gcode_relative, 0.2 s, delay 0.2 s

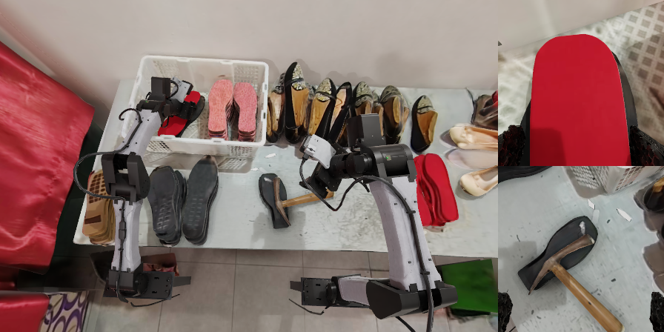R 306 -189 261, 23 46 -86, 89 -46 -1, 94. L 651 231 44, 61 -28 -74, -40 -92 1, 69. Camera 39 -24 916, 38 0 -92, 4 -100 1

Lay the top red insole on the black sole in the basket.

T1 G91 G1 X0.0 Y0.0 Z0.0 A0.0 B0.0 C0.0 S94.0
T2 G91 G1 X0.0 Y0.0 Z0.0 A0.0 B0.0 C0.0 S65.4
